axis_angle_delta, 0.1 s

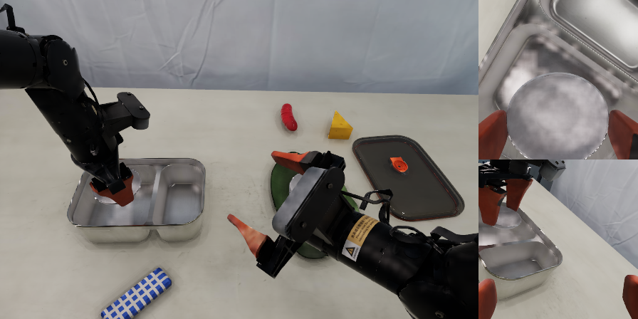R 268 -38 156, 67 71 -22, 72 -57 40, 96. L 341 191 85, 7 -11 -99, -81 -59 1, 78. Camera -7 -6 485, 71 -1 -70, 1 -100 2

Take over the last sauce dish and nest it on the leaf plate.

right rotation: 0.30 -0.55 0.78 0.1
left position: -0.7 -3.8 2.9; rotation: -0.57 -0.72 -0.39 6.4; gripper: 6.5
